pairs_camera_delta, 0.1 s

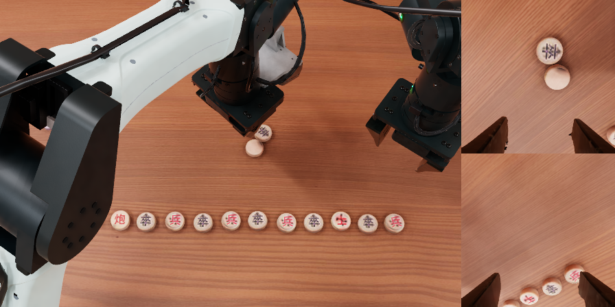R 228 -4 696, 0 45 89, 80 54 -27, 58. L 15 -48 719, 8 40 91, 69 64 -34, 41. Camera 707, 0 -44 -90

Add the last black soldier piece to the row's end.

R: position x=+0 y=+0 z=+0 rotation rx=+0.0 ry=+0.1 rz=+0.0 grip=+1 | L: position x=+44 y=-15 z=+33 rotation rx=+0.8 ry=-2.0 rz=-0.5 grip=+1
